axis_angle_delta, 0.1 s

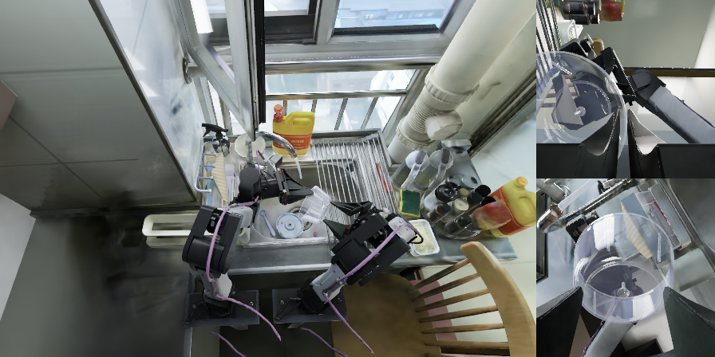R 240 -214 136, 76 60 -25, -45 21 -87, 71. L 287 -140 190, 17 -99 0, 2 0 100, 6. Camera -114 -4 982, 50 -2 -87, -4 -100 0

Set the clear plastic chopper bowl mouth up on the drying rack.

right position: 0.0 0.0 0.0; rotation: 0.63 0.63 -0.45 0.1; gripper: 7.2
left position: -0.1 0.0 -0.3; rotation: 0.71 0.00 -0.71 0.4; gripper: 0.0
